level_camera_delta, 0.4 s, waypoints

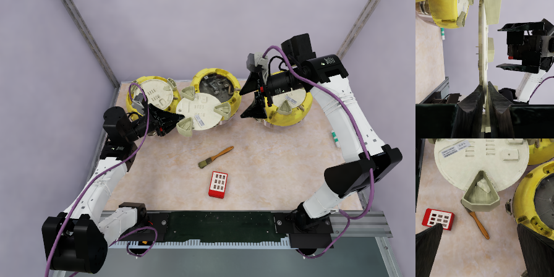R 91 505 417, -91 41 2, 3 0 100, 87. L -111 543 395, 82 4 58, 4 -100 2, 4. Camera 852, -3 87 50, 100 4 0

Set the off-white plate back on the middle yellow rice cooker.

R451521502499502498501 L500500499500500500496
